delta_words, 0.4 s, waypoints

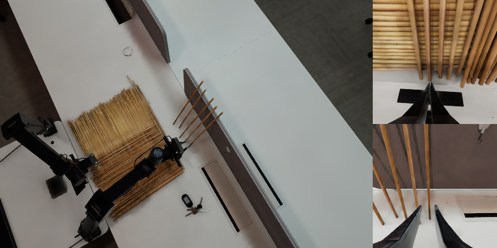R -19 1177 181, 82 35 45, 49 -1 -87, 25. L -559 1281 67, -1 100 2, 53 2 -85, 0. Camera 1303, -1 97 24, 100 1 0

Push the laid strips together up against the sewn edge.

R right 0 tipaway 0 open 1 L right 9 down 1 away 5 tipleft 1
